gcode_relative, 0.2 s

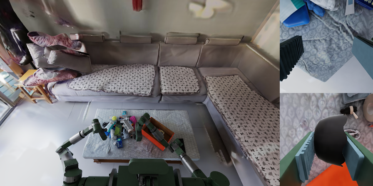R 426 51 117, -1 13 -99, 99 11 0, 33. L 416 363 150, 4 -3 -100, -80 -60 -1, 68. Camera -75 43 1275, 68 -1 -73, 1 -100 2

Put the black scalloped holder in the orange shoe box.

T1 G91 G1 X0.2 Y0.7 Z1.6 A0.0 B0.0 C0.0 S26.8
T2 G91 G1 X0.0 Y0.0 Z0.0 A0.0 B0.0 C0.0 S68.7
